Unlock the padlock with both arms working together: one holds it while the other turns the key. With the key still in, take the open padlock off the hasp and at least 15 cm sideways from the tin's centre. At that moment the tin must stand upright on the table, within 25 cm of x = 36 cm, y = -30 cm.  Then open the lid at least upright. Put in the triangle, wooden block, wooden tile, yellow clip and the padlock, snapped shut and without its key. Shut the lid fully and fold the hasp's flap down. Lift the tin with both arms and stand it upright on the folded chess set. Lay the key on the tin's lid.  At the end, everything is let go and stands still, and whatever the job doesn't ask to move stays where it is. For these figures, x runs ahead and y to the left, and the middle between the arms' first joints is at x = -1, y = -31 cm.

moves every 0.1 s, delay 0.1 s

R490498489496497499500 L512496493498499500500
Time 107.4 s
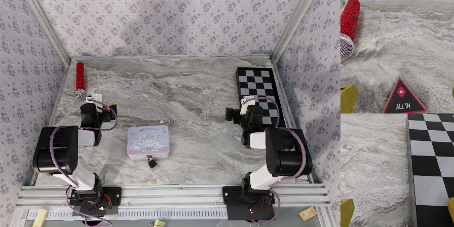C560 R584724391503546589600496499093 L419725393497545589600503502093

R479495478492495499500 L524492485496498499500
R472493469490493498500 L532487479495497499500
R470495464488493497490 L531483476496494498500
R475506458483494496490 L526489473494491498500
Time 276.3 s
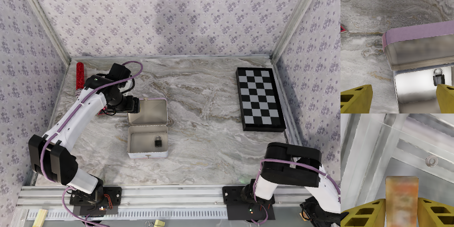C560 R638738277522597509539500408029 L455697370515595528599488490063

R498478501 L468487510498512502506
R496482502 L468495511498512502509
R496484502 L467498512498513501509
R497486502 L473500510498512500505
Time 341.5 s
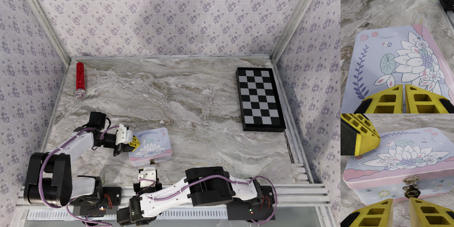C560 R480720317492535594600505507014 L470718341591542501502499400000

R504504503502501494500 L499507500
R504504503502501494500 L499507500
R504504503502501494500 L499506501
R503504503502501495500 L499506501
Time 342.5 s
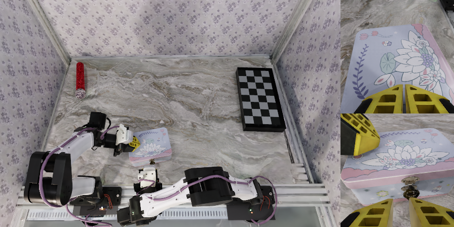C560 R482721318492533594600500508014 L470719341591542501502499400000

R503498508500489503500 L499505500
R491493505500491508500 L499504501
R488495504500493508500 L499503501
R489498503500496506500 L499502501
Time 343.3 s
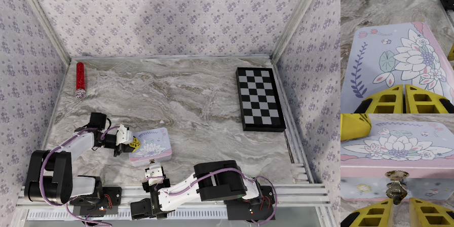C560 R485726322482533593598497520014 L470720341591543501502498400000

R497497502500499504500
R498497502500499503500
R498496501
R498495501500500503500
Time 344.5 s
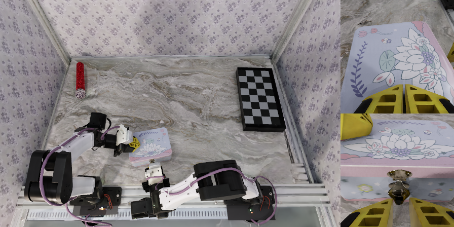C560 R484727322481533593598498521014 L470720341590543501502498400000

R499495501
R499496501
hold
hold
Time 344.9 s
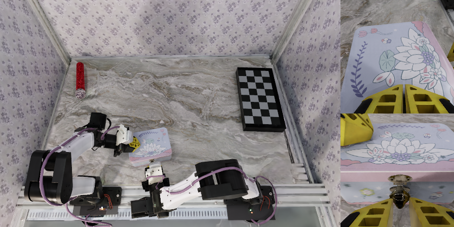C560 R484726322480532593598500521014 L470720341590543501502498400000

hold
hold
R500501503
R499502506
R498502508
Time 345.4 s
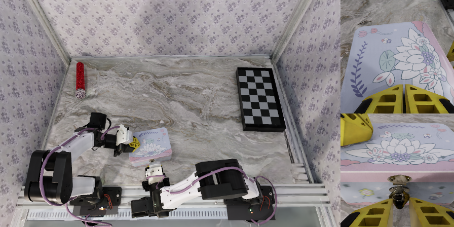C560 R484726323480532593598500521014 L470720341590543501502498400000

R497502508
R496501505
R496501504
R496501505
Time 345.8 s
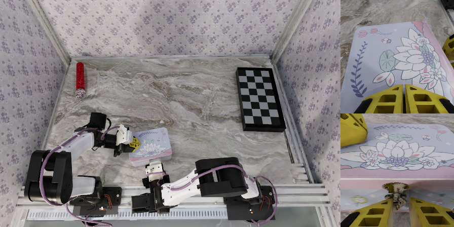C560 R484727325481532593598498520014 L470720341590543501502498400000

R496501504
R497500503
R497501501
R497501501
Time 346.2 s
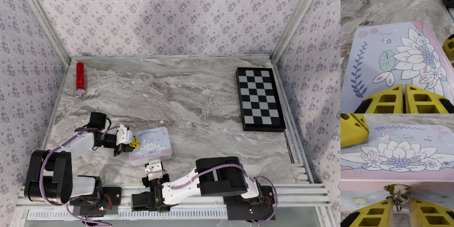C560 R484727326481532593598498521014 L470720342590543502502499400000

R498501501
R498501501
R498501501
R498501501
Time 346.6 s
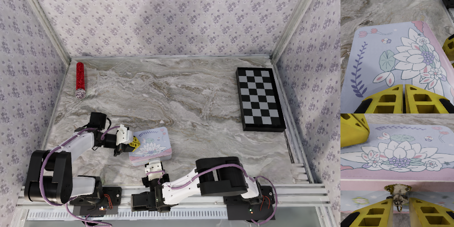C560 R484727326481532593598498521014 L470720342590543502502500400000

R498501501
R498501501
R498501501
R498501501
R498500501
R498501501
R498501501
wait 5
R501496492 L495493498500498500500
R504490484 L489486497500496499500
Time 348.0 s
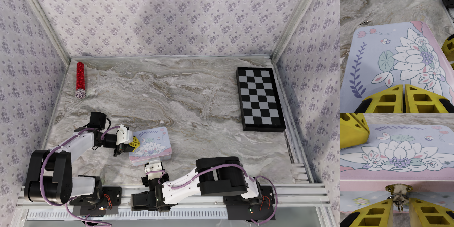C560 R483727327481532593598499521014 L470720342590543502502499400000

R506480482498499501500 L479485495501492498500
R509470482498498501500 L472483496503489496500
R512462491496497503506 L470489495505489494500
R514461501494496504506 L471495491505490493500
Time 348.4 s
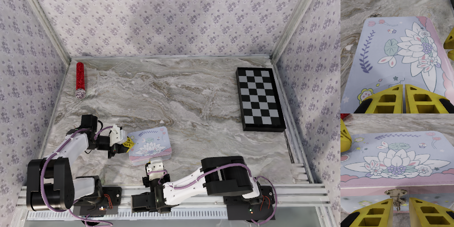C560 R485720325480532593598505520015 L462719341589545511515496401000

R513477502495496501500 L483495490506495493500
R514487510492495501532 L491500491506498492500
R512493517490493503532 L494504493507499492500
R514496525487492507540 L496508497507498492500
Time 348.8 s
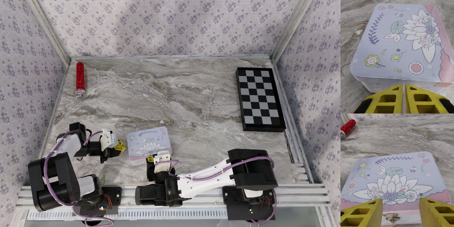C560 R490709328476535590597513521043 L454722339588544519523495403000

R509493527486491512532 L501508501508499493500
R503502524485489514530 L508505505510500494500
R499513521485487513514 L510504511511500495500
R494522515487487511505 L508498513511499495500
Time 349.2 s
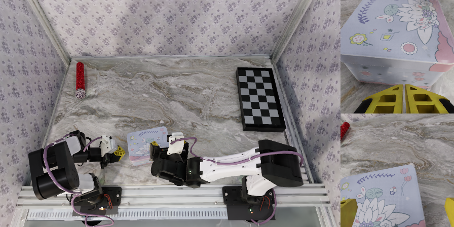C560 R499707342471543585594527518089 L454728336588543519524492403000

R487523508489487511500 L505492514510499494500
R483518500492488510500 L503488514509498494500
R479516495494489508500 L503487511508499494500
R479515494495491506500 L504487509507499493500
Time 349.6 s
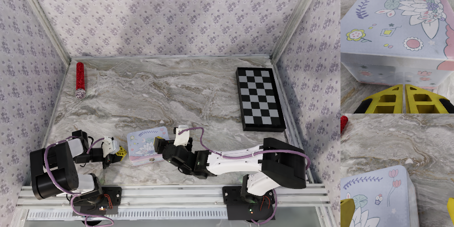C560 R501713348463548580591537520092 L454731337588544520525495403000

R480518493496492504500 L504487507507500493500
R485520493496494501500 L505487507507500493500
R486519492497494500500 L505487506506500493500
R485516492497495500500 L504487506506500494500
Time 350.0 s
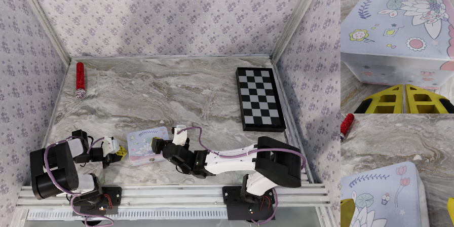C560 R498716349458548577588542522092 L454730337588543521525496403000

R484515492498496500500 L505487506506500494500
R484515492498496500500 L505487506506500494500
R483512492498496501500 L505487506507500494500
R484508492498496502500 L504487506507500494500
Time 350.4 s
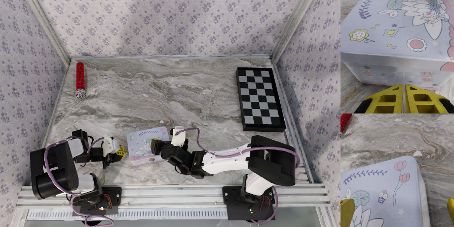C560 R497719349459549577589541522092 L454730338588543521525495403000

R485505492498496502500 L504487506508501494500
R486504492498496502500 L504486506508501494500
R486504492498496502500 L504487506507501494500
R486504492498496502500 L504486506507500494500
R486504492498496502500 L504486506507500494500
R486504492498496502500 L504487506507501494500
R486504492498496502500 L504487506508501494500
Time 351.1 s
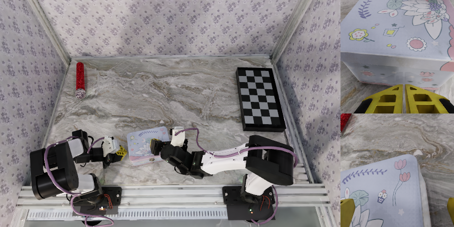C560 R496720349458549577589541522092 L455731337588543521526495403000

R488503493499496502500 L504487506507501494500
R490500494499497502500 L504486506507500494500
R493499496 L504486506507500494500
R496499498 L504486506507501494500
